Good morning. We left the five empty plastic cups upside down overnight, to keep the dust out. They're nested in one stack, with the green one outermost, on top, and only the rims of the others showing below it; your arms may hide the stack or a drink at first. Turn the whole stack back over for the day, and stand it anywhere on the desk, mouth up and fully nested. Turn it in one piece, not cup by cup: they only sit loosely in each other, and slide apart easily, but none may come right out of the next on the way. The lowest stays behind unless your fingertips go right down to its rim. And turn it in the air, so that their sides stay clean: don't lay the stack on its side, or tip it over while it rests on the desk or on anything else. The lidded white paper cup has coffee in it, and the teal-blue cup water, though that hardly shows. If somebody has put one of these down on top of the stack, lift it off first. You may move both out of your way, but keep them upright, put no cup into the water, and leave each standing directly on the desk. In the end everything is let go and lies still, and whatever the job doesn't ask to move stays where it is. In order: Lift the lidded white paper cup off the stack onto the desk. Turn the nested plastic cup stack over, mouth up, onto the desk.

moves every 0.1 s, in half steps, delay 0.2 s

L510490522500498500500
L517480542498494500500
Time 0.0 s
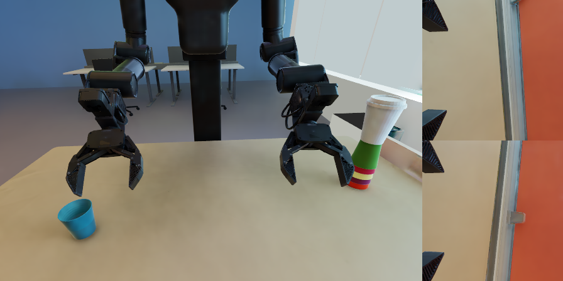C527 R444575326514557419402499481103e427510459 L560578331493559420401502511103e565510465

L525478563498492500500
L524478571500492500500e540472569
L526476573500492500500e548466569
L517488548
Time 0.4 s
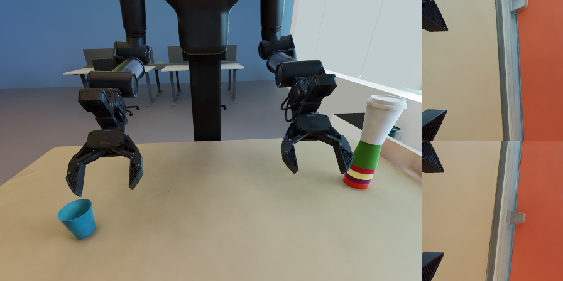C527 R444575326514557419402499481103e427510459 L563573339496557418400502506103e566508473

L517488548500498500500
L523478555498494500500
L528474569500492500500e523460565
L515488550e527470541
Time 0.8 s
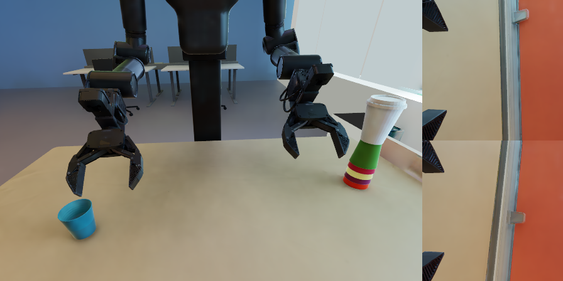C527 R444575326514557419402499481103e427510459 L567568349499556417400502503103e571503483

L519486548500498498500
L523478557498494500500
L528476569500492500500
L517488548e515466538
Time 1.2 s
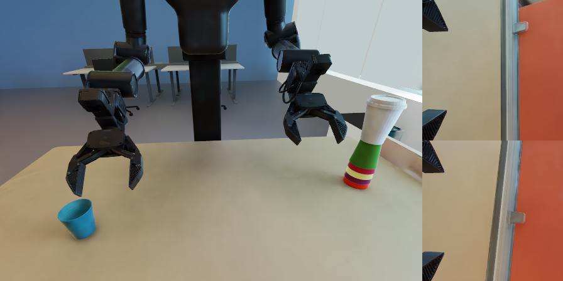C527 R444575326514557419402499481103e427510459 L572564358502555417400502499103e574497492

L519488546500496500500e519462536
L525478555500496498500
L532478569500492498500
L521486546
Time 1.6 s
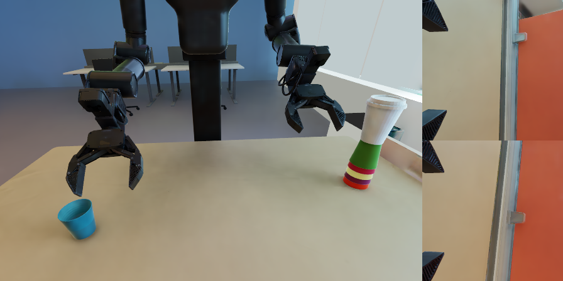C527 R444575326514557419402499481103e427510459 L576559368505555416400502495103e576490501

L521490548502494502500
L527478553500494502500e511448538
L535476567500492500500e511434542
L521488548
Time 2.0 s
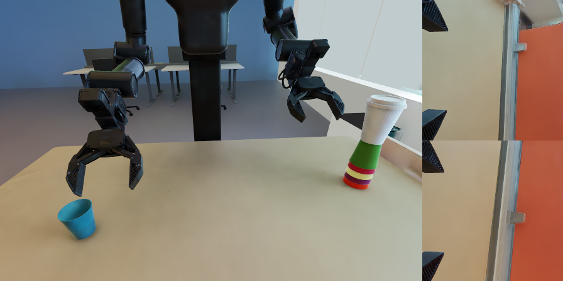C527 R444575326514557419402499481103e427510459 L581555377509554416400501490103e575482509

L523488547502496500500
L533478551498494500500
L541476563500492500500
L525488547e514452518
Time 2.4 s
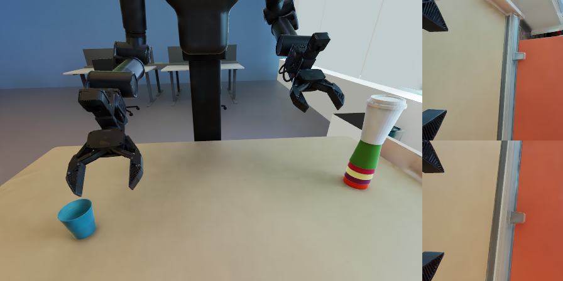C527 R444575326514557419402499481103e427510459 L585551385511553416401501487103e576474514

L527486543500494500500e518452514
L533480549500496500500
L543482563502494498500
L529488543
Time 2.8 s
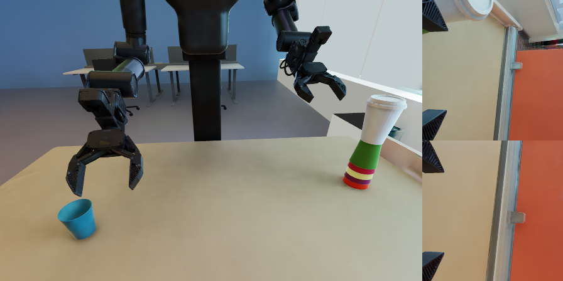C527 R444575326514557419402499481103e427510459 L592546395515552416402500482103e577463519

L531490541500494500500e510458508
L543482545498492500500e514452508
L551484557502492500500
L531490539
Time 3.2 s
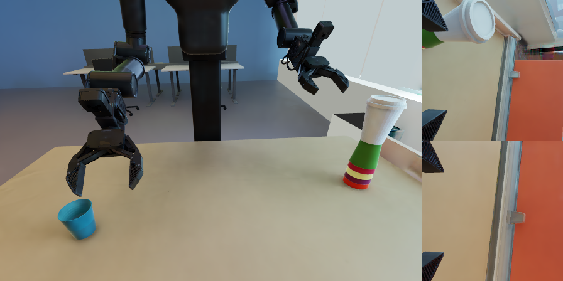C527 R444575326514557419402499481103e427510459 L599542404519550416402500478103e576455522

L541498525502496498500
L552500513498494500500e522492494
L556500511498494500500e524494493
L542502509500496500500
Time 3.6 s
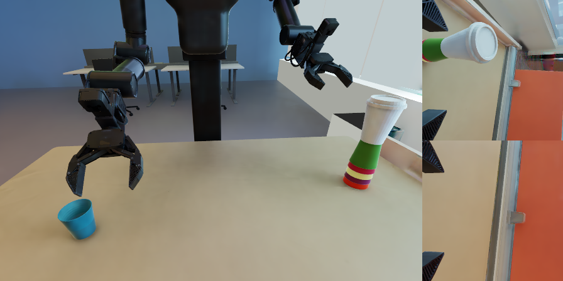C527 R444575326514557419402499481103e427510459 L608540410522550416403500474103e577449523

L524500505
L512506492
L508510484
L508510482
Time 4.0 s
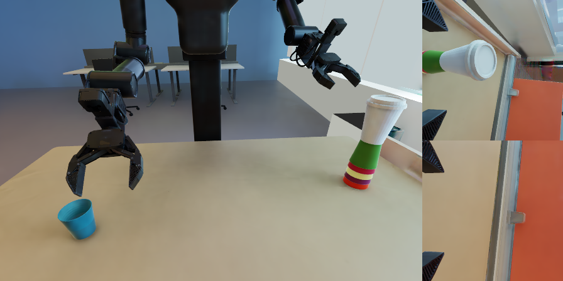C527 R444575326514557419402499481103e427510459 L615540411524550417404500472103e580449522

L508508484
L506508486
L506508486
L506508486
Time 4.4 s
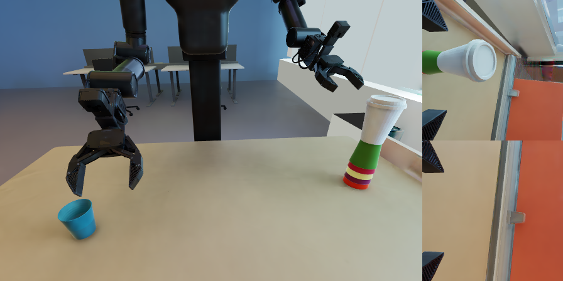C527 R444575326514557419402499481103e427510459 L616542408524550417404500472103e582451521

L506506488
L502504492
hold
hold
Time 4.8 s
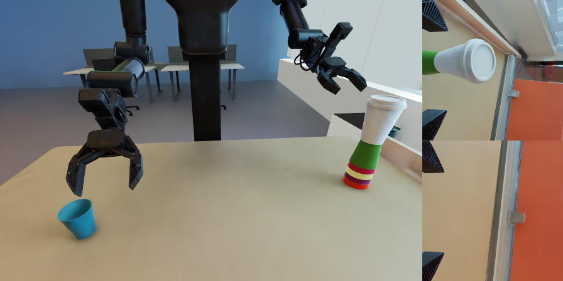C527 R444575326514557419402499481103e427510459 L617543406524550417404500472103e583453520

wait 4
L514508494
L526516489
L535526471
L537534455
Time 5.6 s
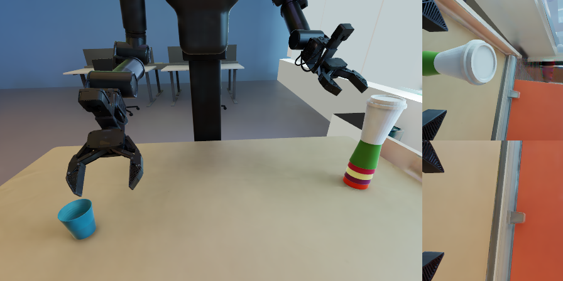C527 R444575326514557419402499481103e427510459 L619544406524550417404500471103e584455519

L523522463
L515520454
L515530444
L511518452
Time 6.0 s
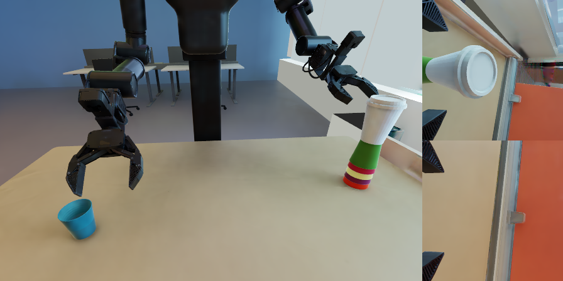C527 R444575326514557419402499481103e427510459 L625550399525550417404500471103e588462514

L511516452
L513524456
L513520454
L509512466
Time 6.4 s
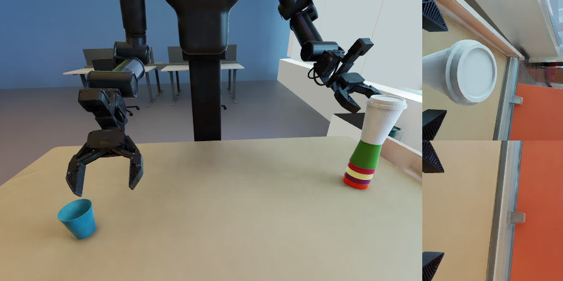C527 R444575326514557419402499481103e427510459 L627555391525551417404500472103e592469508

L507510476
L504506484
L502504488
L500502492500500500463
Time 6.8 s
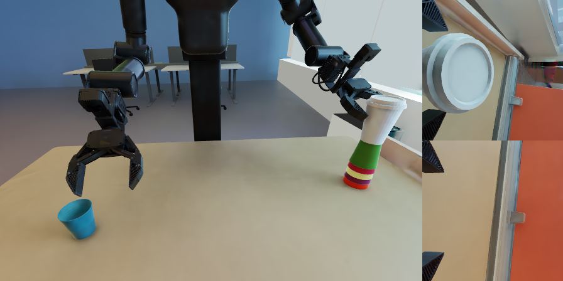C527 R444575326514557419402499481103e427510459 L629558385524550417404500472103e594474504

L500502496500500500463
L500500500500500500468
L500500500500500500484
L500500500500500500490
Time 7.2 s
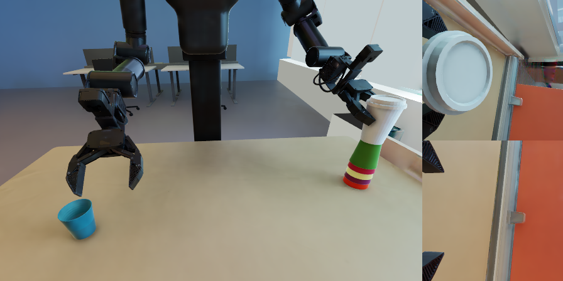C527 R444575326514557419402499481103e427510459 L629559384525550417404500472081e594475503

L500500500500500500489
L500500500500500500490
L500494500
L500488500
L500478500
L500472500e496488512
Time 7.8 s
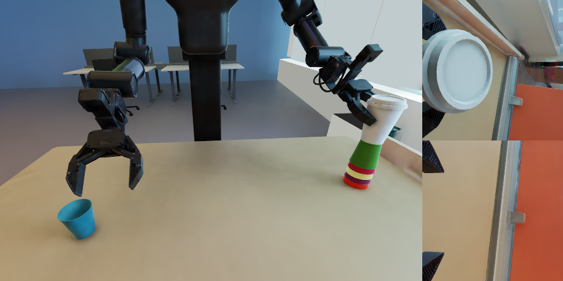C527 R444575326514557419402499481103e427510459 L629558384525550417404500472078e594475503

L500472500e496488512
L500476502
L500486504
L502496502
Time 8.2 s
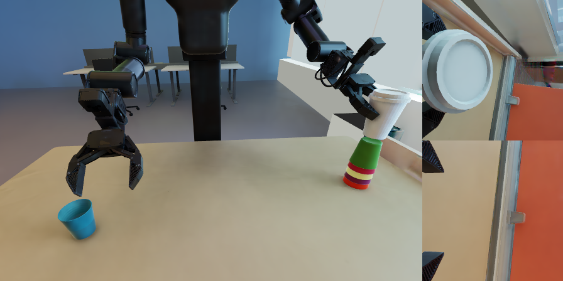C527 R444575326514557419402499481103e427510459 L629554383524550417404500472078e594473505

L502500502
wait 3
L492498506
L482498510500502500490
L466498517500504500490
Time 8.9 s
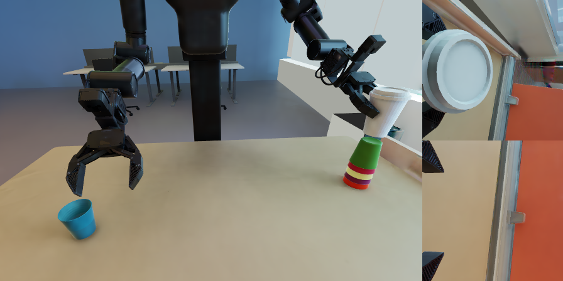C527 R444575326514557419402499481103e427510459 L629553384525550417404500472078e594471506

L453498523500506500490
L441500533500508500490
L435500537500508500490
L441502535502508502490
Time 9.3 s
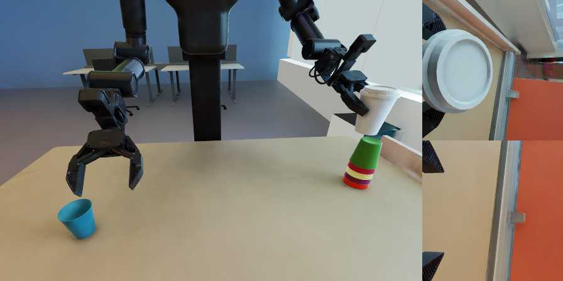C527 R444575326514557419402499481103e427510459 L622552387522549416403500475078e592469508

L441504535502508502490
L435504537500508500490
L439508535500508500490
L443520533502508502490
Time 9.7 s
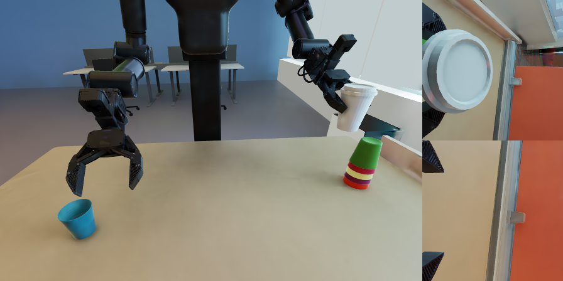C527 R444575326514557419402499481103e427510459 L610552393517549415402501481078e588466513

L441530531502508502490
L447532531502506502490e470510511
L451538527500506500490e468520507
L455544523498506500490
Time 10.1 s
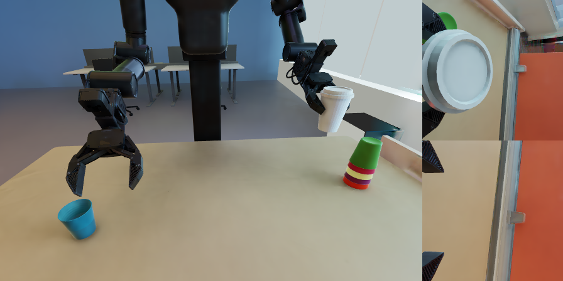C527 R444575326514557419402499481103e427510459 L599556399512550414401500486078e584465515

L458546521500506502490
L458546519500508502490
L456548519500508500490
L460548519500506500490
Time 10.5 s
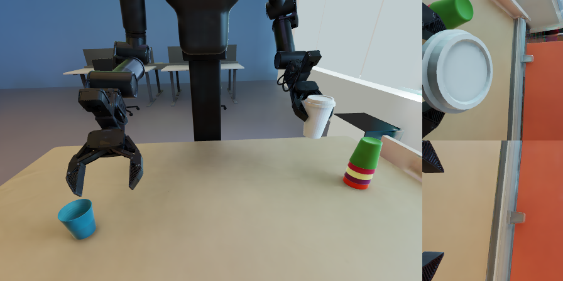C527 R444575326514557419402499481103e427510459 L590564404508550414400500491078e578469516

L458548517500508502490
L456552519500508500490
L462546517500508500490
L466552513500508502490e501536476
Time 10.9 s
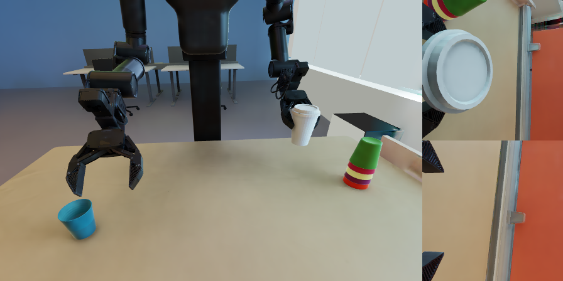C527 R444575326514557419402499481103e427510459 L582574409503550414400501497078e575475514

L470560511498508500490e503544466
L472558509500508500490
L480554502
L488548498
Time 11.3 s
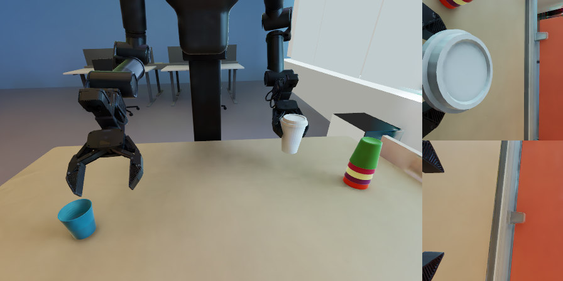C527 R444575326514557419402499481103e427510459 L575584413498550414400500503078e573482509

L492544496
L494536496e501532468
L494528496e507526470
L494516496
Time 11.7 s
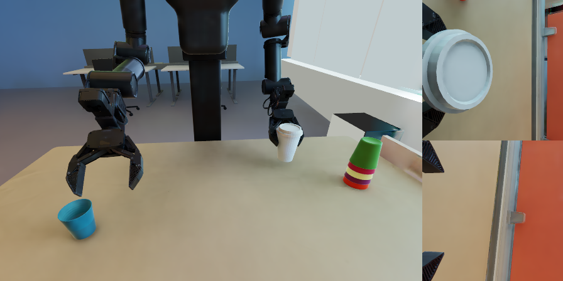C527 R444575326514557419402499481103e427510459 L574594414497550414400500503078e571489504

L498512494
L500512496
L498516498
L496514496
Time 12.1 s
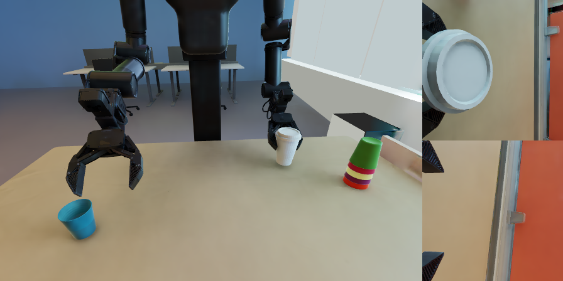C527 R444575326514557419402499481103e427510459 L573597413497550414400500504078e571493500

L496510496e508512482
L496508496e512510482
L498512498
L500508496
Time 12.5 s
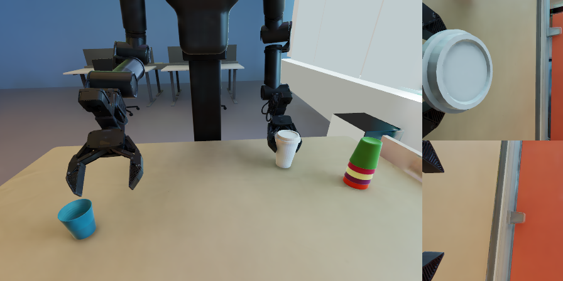C527 R444575326514557419402499481103e427510459 L573600413497550414400500503078e571495497

L500502496
hold
hold
hold
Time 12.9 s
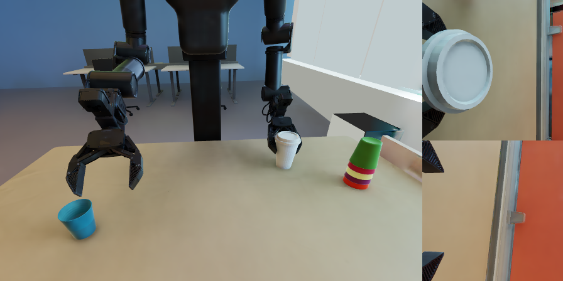C527 R444575326514557419402499481103e427510459 L573601413497550413400500504078e572496496

L498500500500500500525
L498500500500502500525
L498500500500500500521
L500500500500500500510
hold
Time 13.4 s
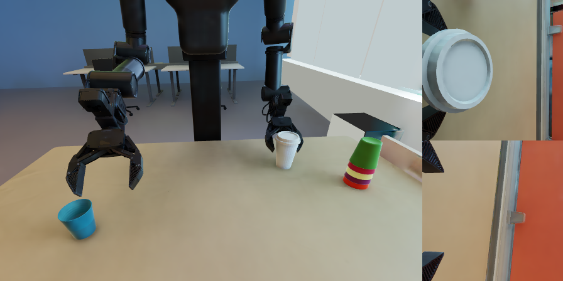C527 R444575326514557419402499481103e427510459 L573601413497550414400500504097e572496496

hold
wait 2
L500486522
L501474544
L504458580
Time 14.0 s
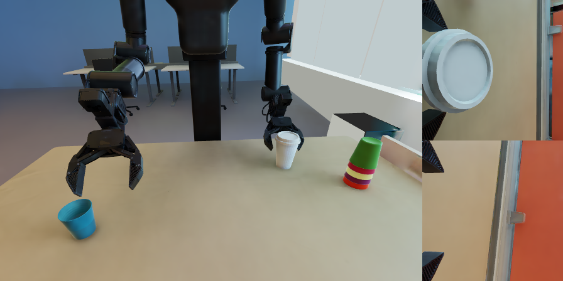C527 R444575326514557419402499481103e427510459 L573601413497550414400500504103e572496496

L506446600502498500500
L504430598508490500500
L502420586512482500500
L525438545510484502500
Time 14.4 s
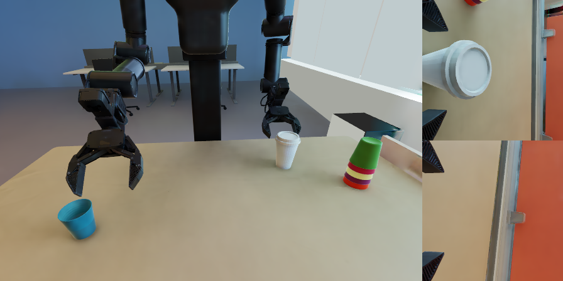C527 R444575326514557419402499481103e427510459 L573591426499550413400500502103e574486505

L556468515510486502500
L574478488506486500500
L544484491502492500500
L544492489504492500500
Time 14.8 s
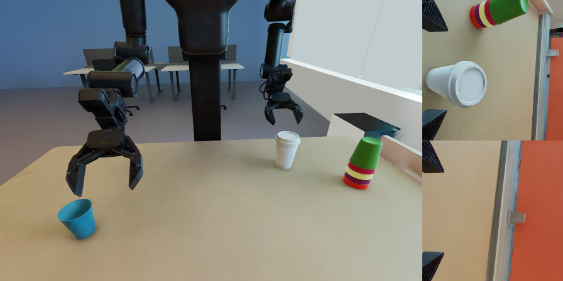C527 R444575326514557419402499481103e427510459 L579582433507555417400499491103e577473514

L560498483506488500500
L573494474504488500500
L546498483504494500500
L542504479504494500500
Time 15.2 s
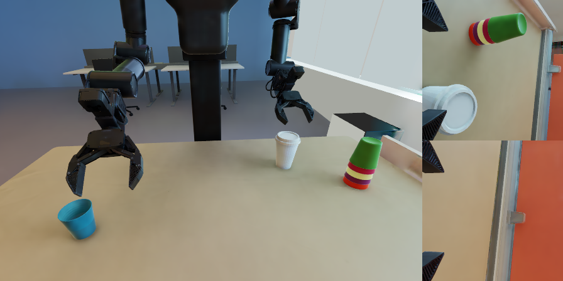C527 R444575326514557419402499481103e427510459 L591580430514558420402499482103e583469514

L555512471506488500500
L565512459504486500500
L541504467500492500500
L537512467502492500500
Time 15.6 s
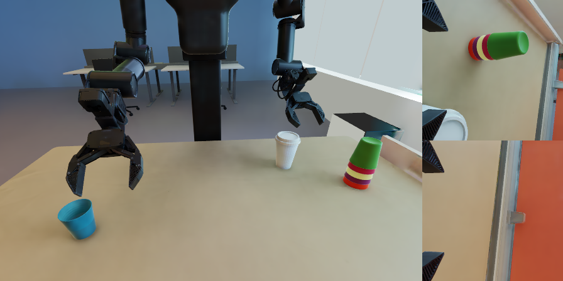C527 R444575326514557419402499481103e427510459 L602582426519561424403499474103e587469512

L543526461506488500500
L551528445504488500500
L533516461500492500500
L531522461502492500500
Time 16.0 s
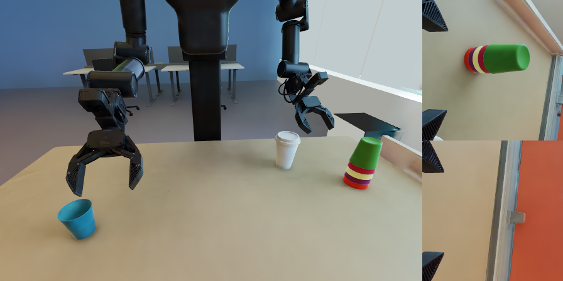C527 R444575326514557419402499481103e427510459 L609586421524564427405499468103e589472509

L531534463504490500500
L529530455502490500500
L523524463502490500500
L513516474502494500500
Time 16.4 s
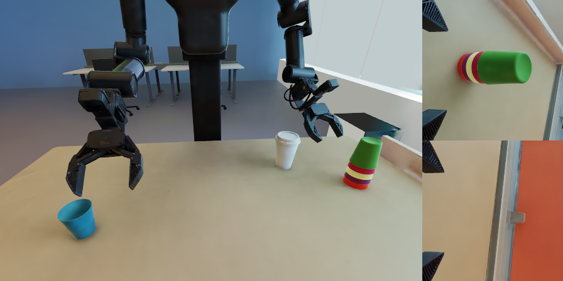C527 R444575326514557419402499481103e427510459 L616592412529566430408500461103e590479503

L508514480
L508516484
L508516484
L506512486500498500500
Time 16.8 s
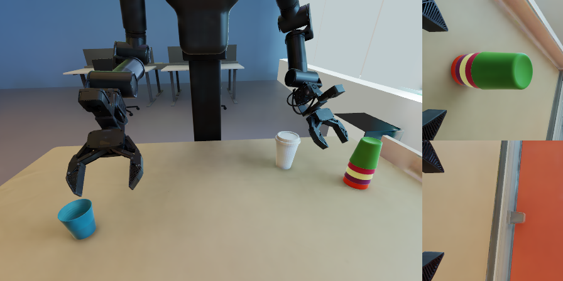C527 R444575326514557419402499481103e427510459 L619595407531567432409500459103e590483499

L506512490
L506510490
L506512490500498502500
L504510490
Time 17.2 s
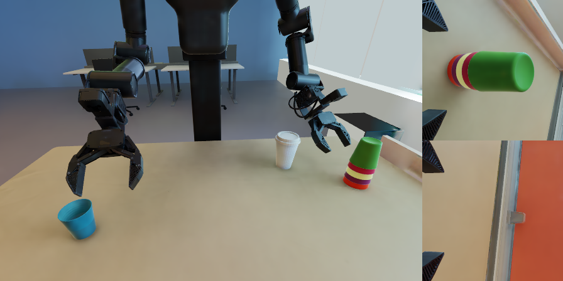C527 R444575326514557419402499481103e427510459 L620598405532567432409500458103e589486496

L502506496
hold
hold
hold
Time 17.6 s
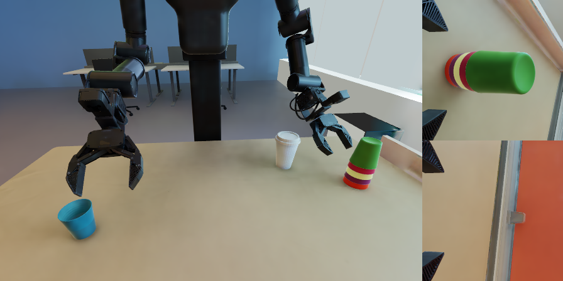C527 R444575326514557419402499481103e427510459 L621599403532567432409500457103e589488495

L506514488
L511524476
L519534456
L521540446
L519532450
